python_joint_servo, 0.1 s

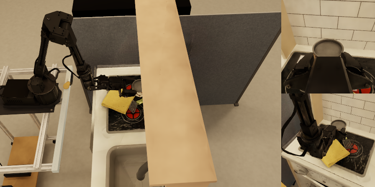R joints -1 22 59 -12 -67 1, 324 23 78, 95 15 -28, 16 -99 1, 53. Camera 357 -598 871, 0 60 -80, 100 0 0
arm.servo_j([-0.025, 0.385, 1.036, -0.208, -1.171, 0.026])
arm.gripper.move(0.053)

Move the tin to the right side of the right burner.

arm.servo_j([-0.308, 0.378, 1.032, -0.445, -1.175, 0.069])
arm.gripper.move(0.050)
